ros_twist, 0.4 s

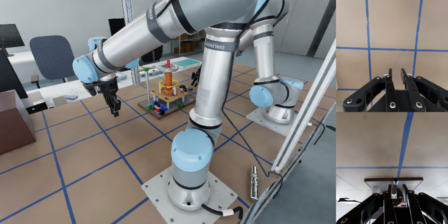R 566 -248 71, -2 71 -70, -100 -3 0, 30. L 437 433 158, 0 0 -100, 100 4 0, 27. Camera -235 641 579, 66 -52 -54, -63 -78 -1

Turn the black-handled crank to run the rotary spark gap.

right_twist: {linear: {x: -0.001, y: -0.010, z: 0.045}, angular: {x: 0.00, y: 0.00, z: 0.00}}
right_gripper: {position: 0.030}
left_twist: {linear: {x: 0.000, y: 0.000, z: 0.000}, angular: {x: 0.00, y: 0.00, z: 0.00}}
left_gripper: {position: 0.027}
